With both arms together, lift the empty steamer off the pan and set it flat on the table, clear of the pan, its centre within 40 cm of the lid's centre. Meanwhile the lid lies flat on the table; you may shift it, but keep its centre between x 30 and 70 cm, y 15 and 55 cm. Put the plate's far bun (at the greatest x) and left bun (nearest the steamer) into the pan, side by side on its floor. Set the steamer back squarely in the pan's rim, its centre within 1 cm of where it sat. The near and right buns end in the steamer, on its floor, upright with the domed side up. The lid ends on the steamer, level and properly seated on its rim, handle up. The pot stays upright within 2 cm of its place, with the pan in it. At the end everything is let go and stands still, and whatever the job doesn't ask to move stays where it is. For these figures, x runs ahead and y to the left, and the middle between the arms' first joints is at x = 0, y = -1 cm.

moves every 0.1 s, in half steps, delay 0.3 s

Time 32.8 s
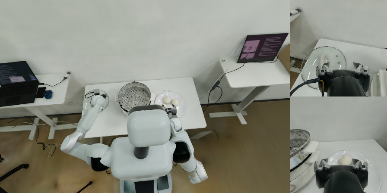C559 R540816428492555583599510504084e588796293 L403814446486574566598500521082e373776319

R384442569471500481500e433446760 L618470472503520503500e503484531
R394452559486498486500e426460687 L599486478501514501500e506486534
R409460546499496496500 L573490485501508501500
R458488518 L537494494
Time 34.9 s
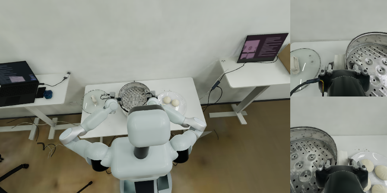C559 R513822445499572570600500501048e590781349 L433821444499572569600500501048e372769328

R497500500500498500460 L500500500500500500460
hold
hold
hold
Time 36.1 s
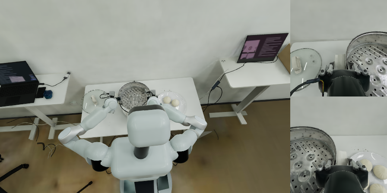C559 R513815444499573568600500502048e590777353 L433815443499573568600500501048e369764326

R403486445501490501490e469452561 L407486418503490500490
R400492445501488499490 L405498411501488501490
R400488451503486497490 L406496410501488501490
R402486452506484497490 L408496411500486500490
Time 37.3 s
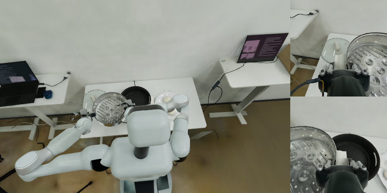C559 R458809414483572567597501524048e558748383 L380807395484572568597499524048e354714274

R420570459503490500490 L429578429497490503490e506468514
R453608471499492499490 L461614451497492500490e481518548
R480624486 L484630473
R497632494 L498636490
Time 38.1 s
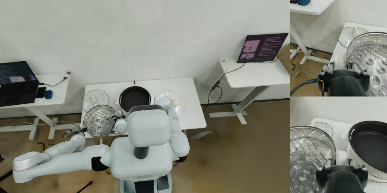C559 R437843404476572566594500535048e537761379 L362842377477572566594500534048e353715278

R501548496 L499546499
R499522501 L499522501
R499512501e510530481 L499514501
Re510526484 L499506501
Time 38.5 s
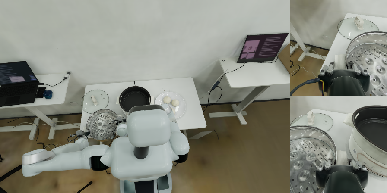C559 R437855403476572565594500535048e537770375 L362854376477572565594500533048e352725283

R503504497
R503502497
hold
hold
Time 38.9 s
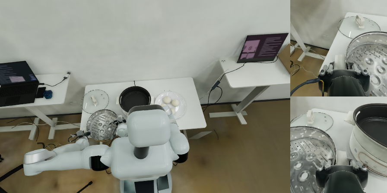C559 R437857404476572566594500535048e538774373 L362856376477572565594500534048e352727284

hold
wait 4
R500500500500500500521 L500500500500500500525
R500500500500500500521 L500500500500500500525
R500500500500500500519 L500500500500500500523
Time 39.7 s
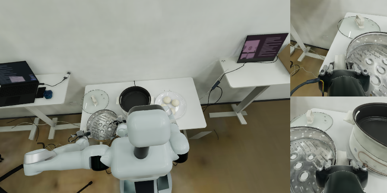C559 R437857404476572565594500534048e538774373 L362856376477572566594500533048e352728284

R500498503501500501506 L499500499500500500508
hold
hold
hold
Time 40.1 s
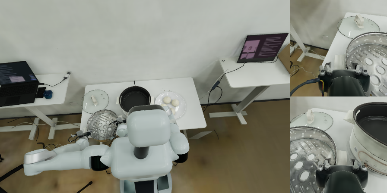C559 R437857403476572565594501534067e538774373 L362856377477572566594500533072e352728284

hold
R503476494
R507452487
R507412476
R509386470e520490508
R516366469e530486509
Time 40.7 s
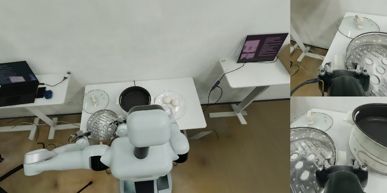C559 R438853401476572565594500534067e539773373 L362856376477572566594500533072e352728284

R531366468
R571394493499496501500
R607410528506492497500
R641464544500496497523
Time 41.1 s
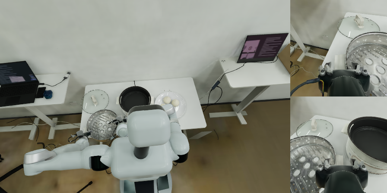C559 R443831393477574563595502533067e547766377 L362856376477572566594500533072e352728284

R642486548500496500523e669436480
R654500554499498499517e675438457
R655502555499496496505
R657502557500498497500
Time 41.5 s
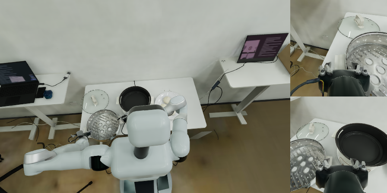C559 R464821399472573563592501539086e568749379 L362856376477572566594500533072e352728284

R657502557500500497500
R658502552497500497500
R658500555497500497500e625470368
R658508555500500497500e605482362
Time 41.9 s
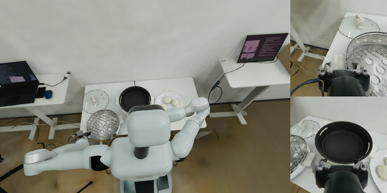C559 R495822409469574559589501545090e602738362 L362856376477572566594500533072e352728284

R658518555499502499500
R652544544497500497500
R649558541
R631582526499502496500
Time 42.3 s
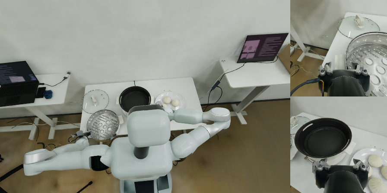C559 R519824417467575557587501549090e619733343 L362856376477572566594500533072e352728284

R609596516497500497500
R578586506
R557568502e500520494
R527536501e500518494
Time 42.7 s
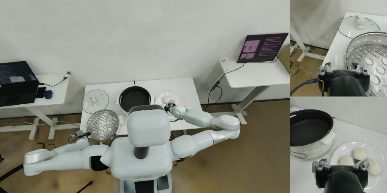C559 R544839423466576556586501551090e625732331 L362856376477572566594500533072e352728284

R510516501
R500500503
hold
hold
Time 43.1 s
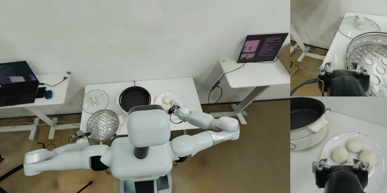C559 R549846423467577555587501550090e625734331 L362856376477572566594500533072e352728284

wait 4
R496514510
R490526519
R484542529
R478554534
R475560537
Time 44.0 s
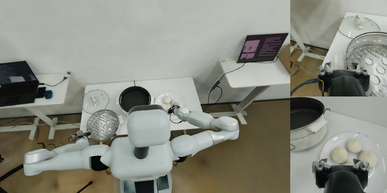C559 R548847426467576556587500550090e624736333 L362856376477572566594500533072e352728284

R477562536
R481552529
R482542522
R490524510500500500460e487522510
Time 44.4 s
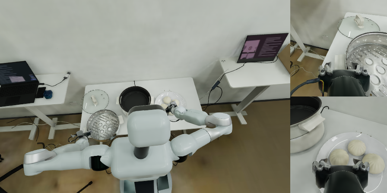C559 R544857434468576556587500550090e619741342 L362856376477572566594500533072e352728284

R496510501500500500460e497514500
R501504499500500500470
R503502497500500500477
R504502499500500500478
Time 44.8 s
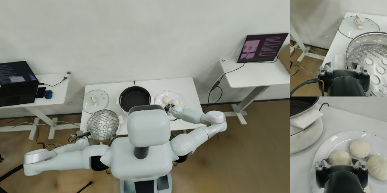C559 R542862436467576556587500550074e615745346 L362856376477572566594500533072e352728284

R504502499499500499478
hold
hold
hold
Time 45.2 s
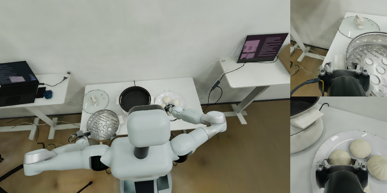C559 R542863436467576556586500550073e615746346 L362856376477572566594500533072e352728284

hold
R500476500
R500452500
R497408503
R496378507
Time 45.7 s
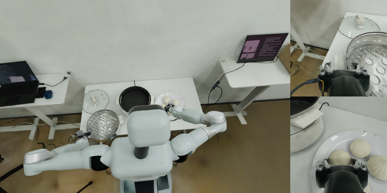C559 R543862436468577555586500550073e616744345 L362856376477572566594500533072e352728284

R483354514
R471346516504502504490e523470464
R431360520504502504490e503488497
R403378523506502503490
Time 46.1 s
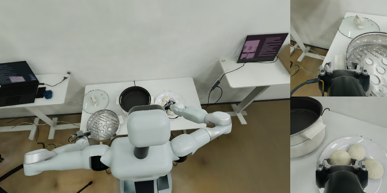C559 R542843435469578554587500550073e620738341 L362856376477572566594500533072e352728284

R365420519
R346448521504498501490
R336476514
R332486516501496504490
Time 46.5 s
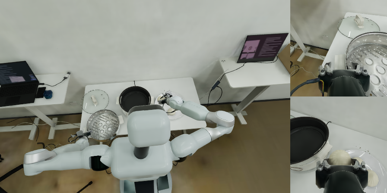C559 R528822439470577557588500547073e617737345 L362856376477572566594500533072e352728284

R338492519501498504490
R339494517
R338502516501500501490
R340510516
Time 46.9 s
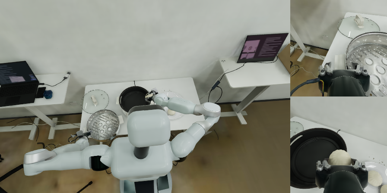C559 R499819442471577557589500546073e601742363 L362856376477572566594500533072e352728284

R359550508
R377582506
R421606499
R450606494
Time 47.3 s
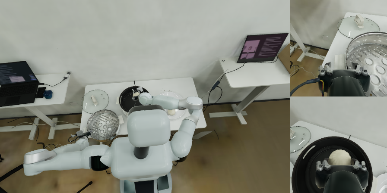C559 R471822447471576558589500545073e579749376 L362856376477572566594500533072e352728284

R477580498
R486556495
R489524497
R493508496
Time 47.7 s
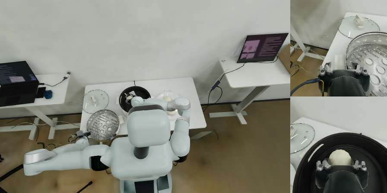C559 R461841447470576558589500546073e566757379 L362856376477572566594500533072e352728284

R494500497
R494500497
R494500497
R494500497
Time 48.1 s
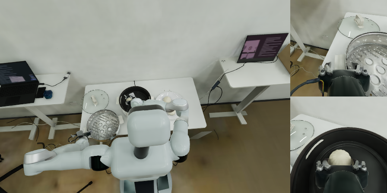C559 R460844447470576558589500546073e563759378 L362856376477572566594500533072e352728284

R496500496
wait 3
R499500499500502500518
R499500499500502500518
R500500500500500500516
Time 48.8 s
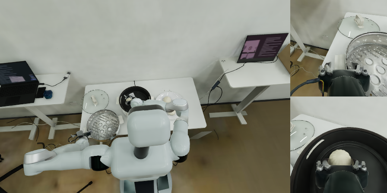C559 R459844447470576558589500546073e563759378 L362856376477572566594500533072e352728284

R500498503500500500505
hold
R503498503
R503498503
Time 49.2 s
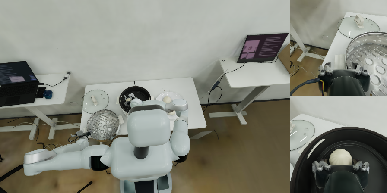C559 R459845446470576557589500546090e563759378 L362856376477572566594500533072e352728284

R507474504
R511450503
R524410504
R538386504
R577390507501498501500
R609408508501494501500
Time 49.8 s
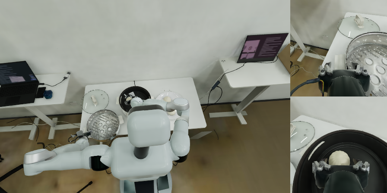C559 R461837446471577557589500545090e568755378 L362856376477572566594500533072e352728284

R644450506503494500500
R654476507503494500500
R663500501499494499500
R666504501499494499500
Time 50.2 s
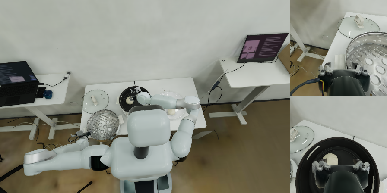C559 R479819446467576556587501550090e586745373 L362856376477572566594500533072e352728284

R663510501500494497500
R664520500500494497500e583458411
R658536497499494499500e568466418
R661548503500494497500
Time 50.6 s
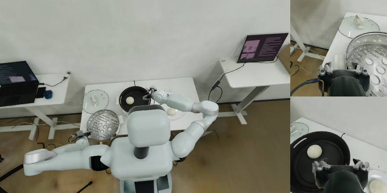C559 R511819446463576553582501557090e609738356 L362856376477572566594500533072e352728284

R653566500500494497500
R647580497499494499500
R631592493
R622594495497500497500
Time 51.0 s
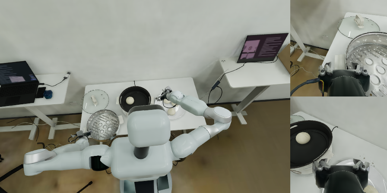C559 R536826447459575552578500562090e618734345 L362856376477572566594500533072e352728284

R590578493
R571562493
R535534495
R514518494
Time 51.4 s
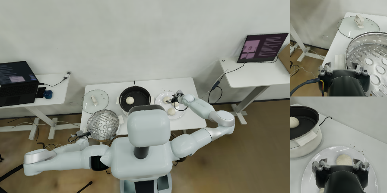C559 R559842446458575550577500564090e621735339 L362856376477572566594500533072e352728284

R497506494
R499504496
R497504497
hold
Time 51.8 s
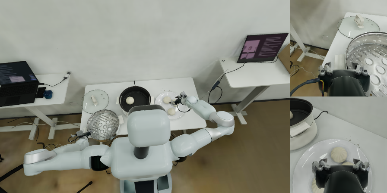C559 R562845446459576550577500564090e621736339 L362856376477572566594500533072e352728284

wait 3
R494512509
R488526516
R478542526
R471554533
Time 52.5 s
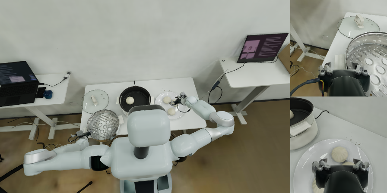C559 R561847447458576550577500564090e619737342 L362856376477572566594500533072e352728284

R468558536
R467560535
R472550529
R476540524
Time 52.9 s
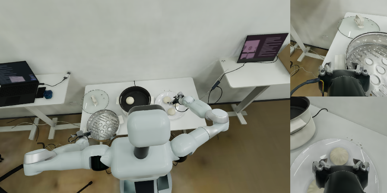C559 R556856453458576550577500564090e614742349 L362856376477572566594500533072e352728284

R488520513500498500460
R493506504500498500460
R500500503500500500470
R501500501500500500484
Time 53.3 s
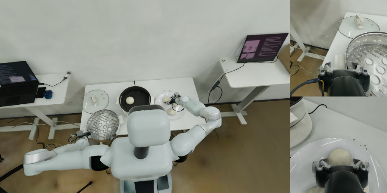C559 R552863457458576550577500564081e609747354 L362856376477572566594500533072e352728284

R501500501500500500484
R501500501500500500484
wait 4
R490478499
R482458496
R465422496
R456398499
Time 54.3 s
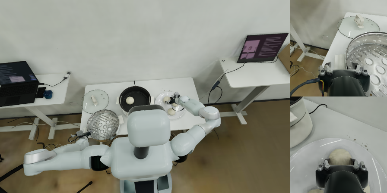C559 R552863456458577549577500564067e609746354 L362856376477572566594500533072e352728284

R441376501503502503490
R436368500503506503490
R421370496503508503490e514480486
R409378493504510501490e504488496
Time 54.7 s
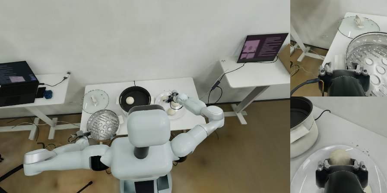C559 R545847454460578549577501563067e612740352 L362856376477572566594500533072e352728284

R388400486503510503490
R374420481503508503490
R357448479503508503490
R351468476503508503490
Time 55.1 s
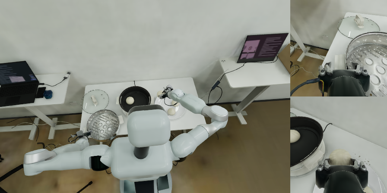C559 R530826453465577552583500556067e613737352 L362856376477572566594500533072e352728284

R351502470500506503490e422522575
R354524470500508503490e408528575
R381566474
R401594476499502499490
